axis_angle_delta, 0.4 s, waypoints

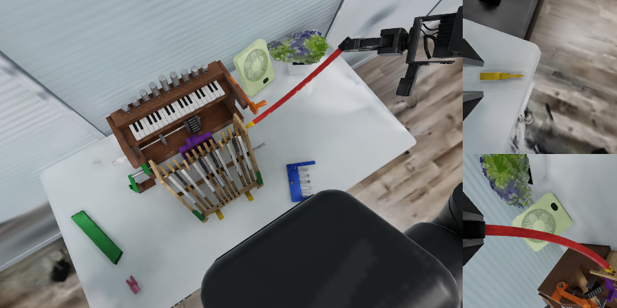R 410 -499 292, 72 45 -54, -1 77 63, 20. L 153 440 66, 0 0 -100, 94 35 0, 28. Camera 163 28 848, 26 -16 -95, -52 -85 0

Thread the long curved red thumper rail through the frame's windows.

right position: 0.0 0.9 -1.1; rotation: 0.92 -0.09 0.39 1.1; gripper: 0.0
left position: 0.0 0.0 0.0; rotation: -0.92 -0.11 0.38 0.1; gripper: 2.9
